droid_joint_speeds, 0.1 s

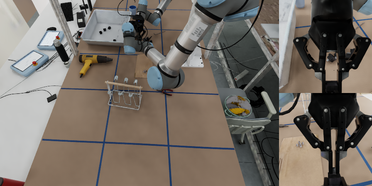R joints 32 -63 85 -19 111 10, 440 -41 134, 16 75 -64, 98 -21 0, 25. L joints -37 -132 -78 -143 -133 14, 445 -14 151, -13 -62 -77, -98 20 0, 8. Camera 377 1111 1000, 2 -57 -82, -100 -3 0

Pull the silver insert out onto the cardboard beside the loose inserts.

[0.00, 0.00, 0.00, 0.00, 0.00, -0.01, 1.00, -0.05, 0.04, -0.08, 0.05, -0.05, 0.01, 1.00]
